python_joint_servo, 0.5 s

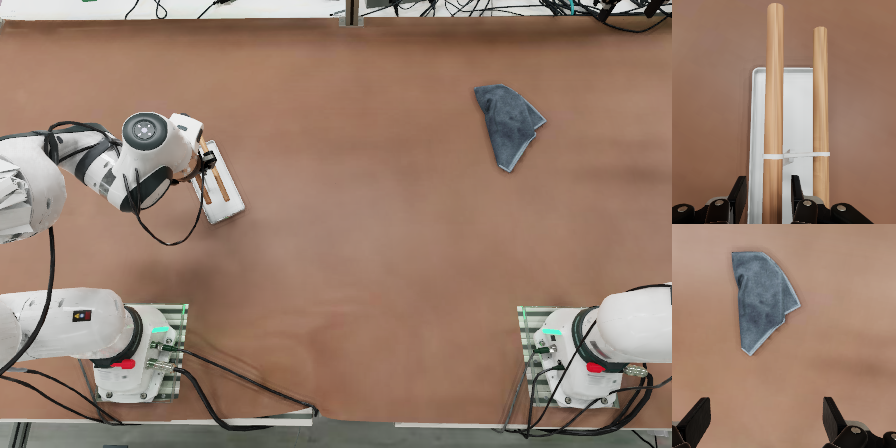R joints -2 8 4 -87 0 88 -4, 568 -511 419, -11 0 -99, 11 -99 -1, 89. L joints 7 -14 -30 -163 13 160 -64, 383 394 121, 25 13 -96, 46 -89 0, 39. Camera -54 27 1029, 32 2 -95, 1 -100 -1
right.servo_j([-0.032, 0.132, 0.063, -1.522, 0.001, 1.535, -0.078])
right.gripper.move(0.089)
left.servo_j([0.115, -0.241, -0.517, -2.853, 0.234, 2.790, -1.119])
left.gripper.move(0.039)

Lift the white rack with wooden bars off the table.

left.servo_j([0.126, -0.240, -0.527, -2.838, 0.250, 2.781, -1.130])
left.gripper.move(0.029)
